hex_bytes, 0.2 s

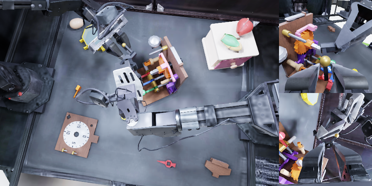R -40 508 223, -13 39 91, -20 -91 36, 15. L -45 544 253, 67 38 -63, -64 -14 -76, 17. Camera 718, -1 97 23, 100 1 0

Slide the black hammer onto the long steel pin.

8027FB801800800800F3F8107F07EF800800800BB0
